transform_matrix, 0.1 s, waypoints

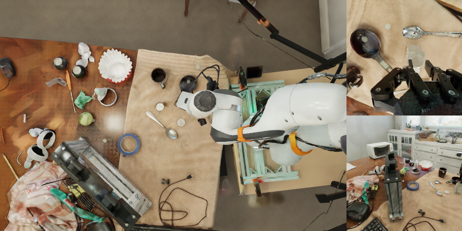R 295 -113 119, 0 0 -100, -30 95 0, 35. Camera 401 -13 1252, 0 -8 -100, -100 9 -1
matrix: -0.954 -0.299 -0.003 0.295 -0.299 0.954 0.000 -0.113 0.002 0.001 -1.000 0.119; gripper: 0.035

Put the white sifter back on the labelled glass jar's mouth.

matrix: -0.951 -0.308 -0.002 0.310 -0.308 0.951 0.000 -0.104 0.002 0.001 -1.000 0.135; gripper: 0.057
